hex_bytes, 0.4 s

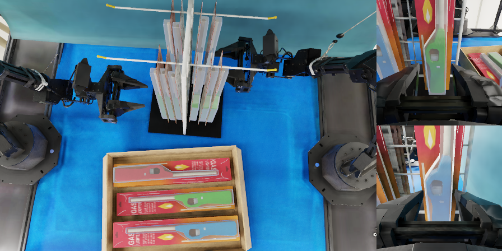R 82 772 394, -100 1 7, 7 2 100, 50. L -119 760 293, 100 -1 -7, -7 -1 -100, 49. Camera 916, 1 96 27, 100 -1 0

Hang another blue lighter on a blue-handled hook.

7A556E6D69EE58A8594998008008008008008004A7
